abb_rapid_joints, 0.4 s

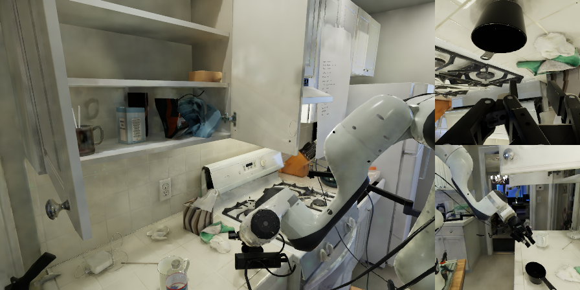R joints -35 -6 42 -146 -75 135 129, 506 -73 147, 38 -68 -63, 87 49 -1, 40. Camera 251 659 667, 44 -87 -22, -89 -45 0
MoveAbsJ [-34.8,-6.5,41.6,-145.7,-75.4,135.0,128.7], vmax, fine, tool0;
g_MoveTo 39.8;

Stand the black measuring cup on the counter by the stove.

Stop;
